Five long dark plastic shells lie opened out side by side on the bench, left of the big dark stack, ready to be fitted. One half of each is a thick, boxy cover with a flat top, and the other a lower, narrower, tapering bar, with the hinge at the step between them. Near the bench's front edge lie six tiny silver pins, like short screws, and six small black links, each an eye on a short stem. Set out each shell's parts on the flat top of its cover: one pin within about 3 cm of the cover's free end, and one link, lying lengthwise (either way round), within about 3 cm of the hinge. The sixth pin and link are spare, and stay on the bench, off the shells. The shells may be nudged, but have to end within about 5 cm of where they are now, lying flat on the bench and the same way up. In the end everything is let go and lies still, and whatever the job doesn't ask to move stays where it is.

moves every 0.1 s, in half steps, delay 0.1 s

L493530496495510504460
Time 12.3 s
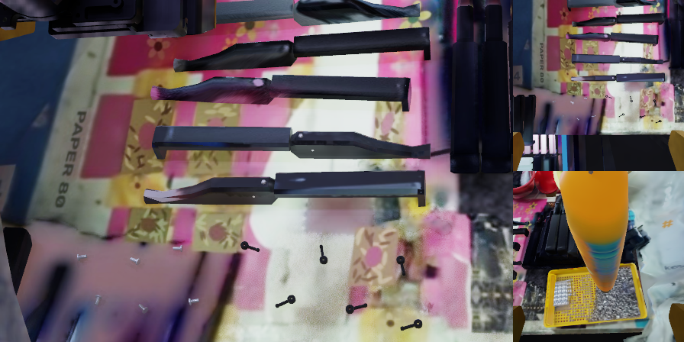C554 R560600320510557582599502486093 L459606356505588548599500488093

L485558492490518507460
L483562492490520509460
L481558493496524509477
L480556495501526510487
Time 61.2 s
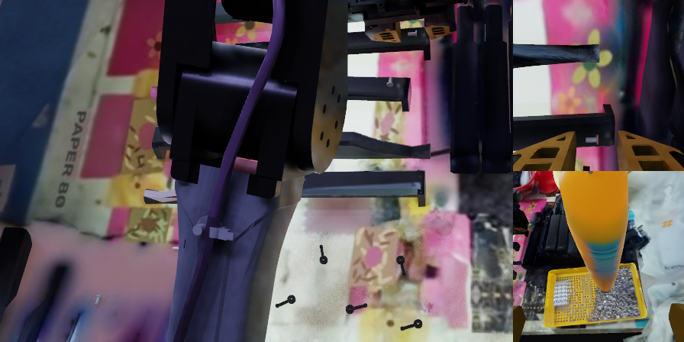C554 R560600320510557582599502486093 L508674406508598521599494491023

L476426482497500503500
L456414461495500504500
L434426436491500505500
L419418427493500504500
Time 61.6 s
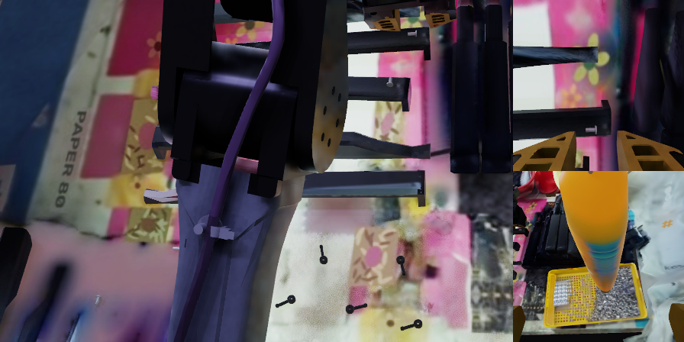C554 R560600320510557582599502486093 L506670403507598518599494492023

L411412430
L436422452
L442436450504504501500
L442448448502506501500
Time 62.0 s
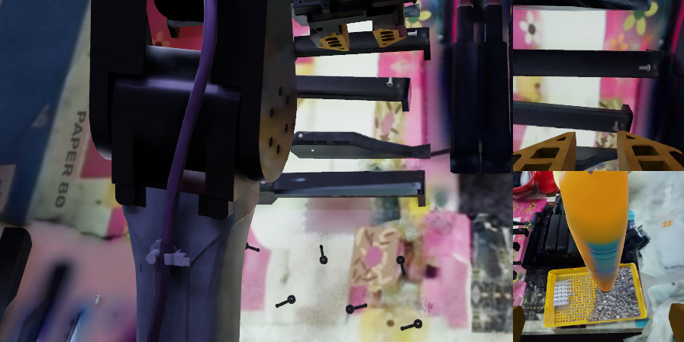C554 R560600320510557582599502486093 L495663396505599515600496494023

L429454435501506502500
L442450458506504500500
L441448461510504499500
L442454456510506499500
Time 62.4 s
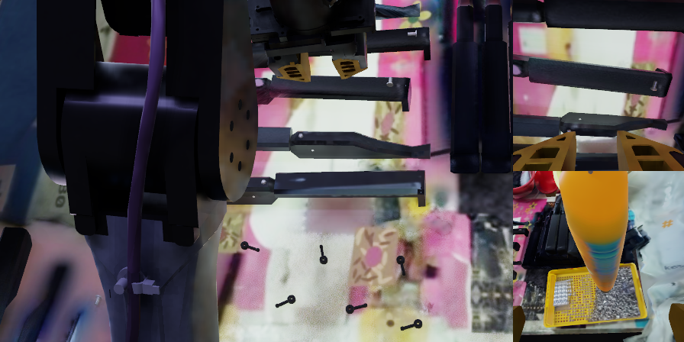C554 R560600320510557582599502486093 L486662387503599512600497494023

L430460443506506500500
L445460460508506500500
L445464462510506499500
L446472455510508499500
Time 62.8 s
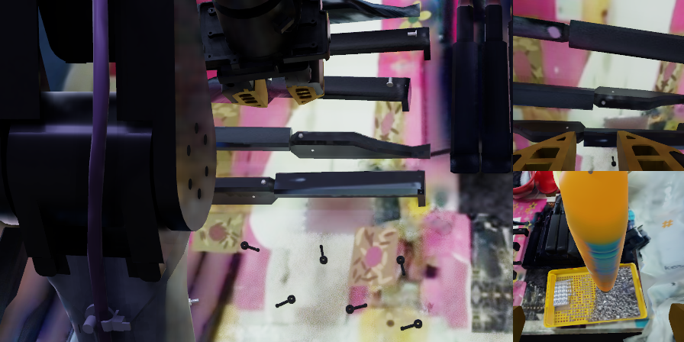C554 R560600320510557582599502486093 L477662380503599511600498495023

L434478442506506500500
L447474459508506500500
L450480462508506500500
L449490458508508500500
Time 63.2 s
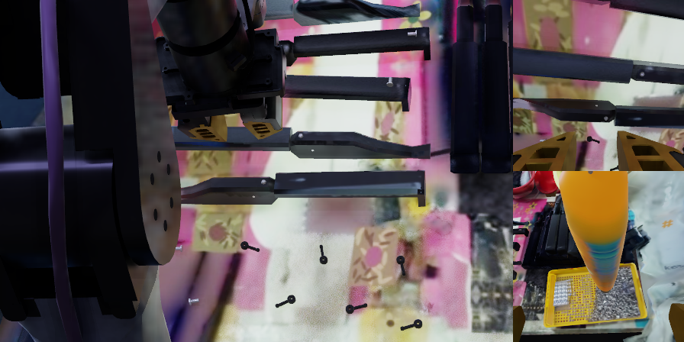C554 R560600320510557582599502486093 L468663373502600510600498495023

L438498443506506500500
L451490458506506500500
L457496465509508502500
L463504471511508501500
